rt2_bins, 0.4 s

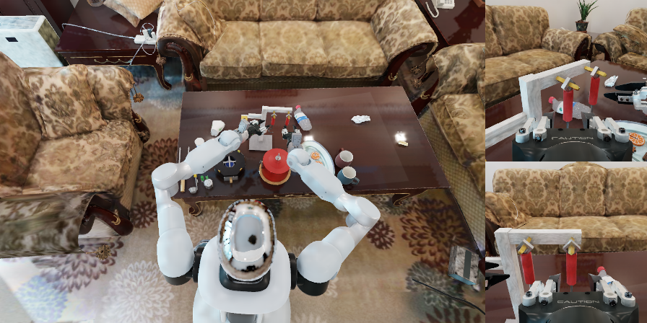R 765 -205 289, 93 3 -37, 3 -100 0, 43. L 772 -83 293, 68 -62 -38, -67 -74 1, 41. Camera -91 8 1405, 48 2 -87, 6 -100 1

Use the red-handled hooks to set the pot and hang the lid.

0 128 128 128 128 128 128 149 131 126 130 127 126 125 149
